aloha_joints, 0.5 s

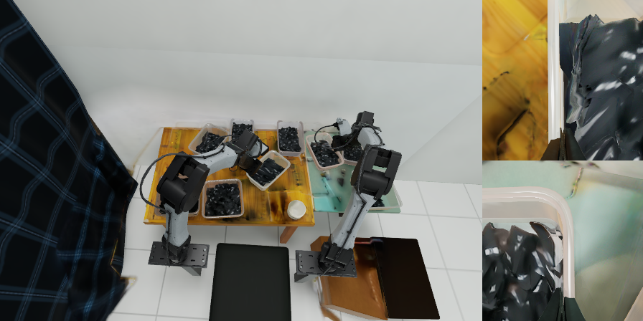R joints -16 128 98 -39 -21 -29, 502 -350 43, 41 25 -88, 30 -94 -13, 2. L joints -32 109 70 -24 11 6, 357 3 59, 28 -40 -87, -67 -73 12, 2. Camera -163 42 969, 52 2 -86, 6 -100 1
[-0.559, 1.895, 1.219, -0.420, 0.190, 0.100, 0.02, -0.284, 2.239, 1.705, -0.682, -0.358, -0.498, 0.02]

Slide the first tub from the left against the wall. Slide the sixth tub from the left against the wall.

[-0.625, 1.943, 1.304, -0.455, -0.146, -0.512, 0.00, -0.240, 2.207, 1.649, -0.601, -0.280, -0.300, 0.00]
